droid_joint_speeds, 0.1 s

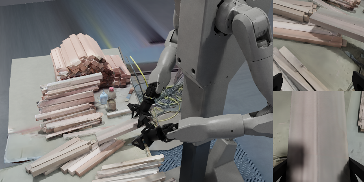R joints 22 -34 33 107 -52 -25 -43, 318 -180 116, 52 -2 -85, -3 -100 0, 72. L joints -9 31 -30 -103 5 20 28, 416 38 214, 41 -71 -58, -87 -50 0, 90. Torso joints -30. Base. Camera 973 1096 1315, -38 -73 -56, -89 46 0

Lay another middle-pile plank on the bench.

[0.32, 0.00, -0.04, 0.08, 0.06, 0.13, -0.08, 0.38, 0.00, 0.00, 0.00, 0.00, 0.00, 0.00, 0.00, 0.00, 0.000, 0.000, 0.000, 0.00]
